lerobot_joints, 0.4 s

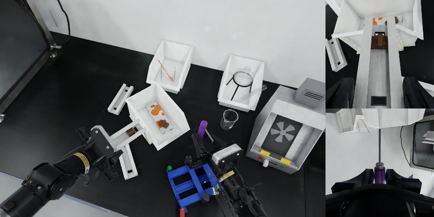R joints 19 113 -63 -33 -49 31, 472 -35 203, 72 69 1, -69 72 9, 18. L joints -13 78 -52 -2 22 29, 368 209 192, 73 -18 -66, -51 -79 -36, 47. Camera 171 -8 790, 51 16 -84, 30 -95 1
{"right_j1.pos": 18.6, "right_j2.pos": 113.3, "right_j3.pos": -63.3, "right_j4.pos": -32.9, "right_j5.pos": -49.1, "right_j6.pos": 30.6, "right_grip.pos": 18, "left_j1.pos": -13.2, "left_j2.pos": 77.6, "left_j3.pos": -52.0, "left_j4.pos": -2.1, "left_j5.pos": 22.0, "left_j6.pos": 29.0, "left_grip.pos": 48}

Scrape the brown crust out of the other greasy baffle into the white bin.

{"right_j1.pos": 19.7, "right_j2.pos": 118.3, "right_j3.pos": -79.2, "right_j4.pos": -41.6, "right_j5.pos": -43.3, "right_j6.pos": 47.3, "right_grip.pos": 0, "left_j1.pos": -5.9, "left_j2.pos": 86.8, "left_j3.pos": -67.7, "left_j4.pos": -18.9, "left_j5.pos": 37.8, "left_j6.pos": 43.7, "left_grip.pos": 4}
